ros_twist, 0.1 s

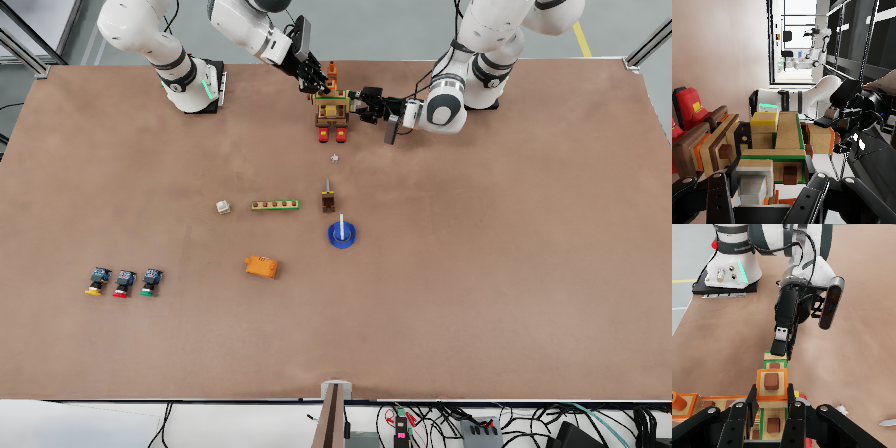R 128 -20 206, 2 71 -70, 100 -3 0, 32. L 133 54 142, -25 -97 -1, 1 -1 100, 63. Camera 826 28 928, -33 -2 -94, 0 100 -2

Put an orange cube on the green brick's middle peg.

right_twist: {linear: {x: -0.001, y: -0.002, z: -0.010}, angular: {x: 0.00, y: 0.00, z: 0.00}}
right_gripper: {position: 0.000}
left_twist: {linear: {x: 0.000, y: 0.000, z: 0.000}, angular: {x: 0.00, y: 0.00, z: 0.00}}
left_gripper: {position: 0.023}
